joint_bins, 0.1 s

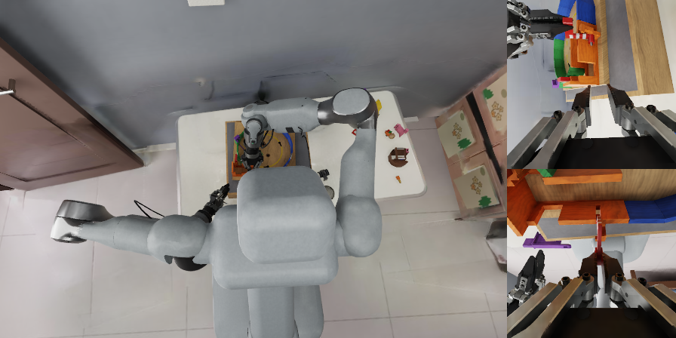R joints 33 79 -92 87 -152 -23 66, 289 44 168, -51 5 -86, -10 -100 0, 9. L joints 4 -15 113 -126 15 27 -46, 257 151 141, 75 -48 -46, -52 1 -85, 20. Camera -43 50 1316, 31 -1 -95, -5 -100 0

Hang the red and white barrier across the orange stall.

128 128 128 127 128 127 129 15 128 128 128 128 128 128 128 53
